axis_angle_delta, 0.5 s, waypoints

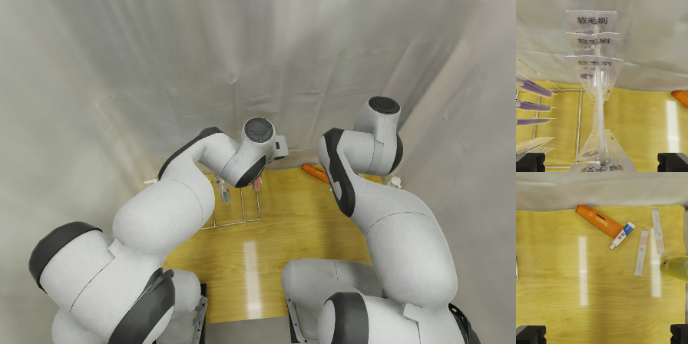R 329 -348 347, -2 0 -100, 3 -100 0, 78. L 390 -57 307, 25 2 -97, 11 -99 1, 73. Camera -91 -42 1126, 48 -2 -88, -5 -100 -1

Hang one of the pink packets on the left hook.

right position: 0.0 0.0 0.0; rotation: 0.48 -0.26 0.84 0.1
left position: 0.0 0.0 0.1; rotation: 0.99 0.03 -0.13 0.3; gripper: 6.7
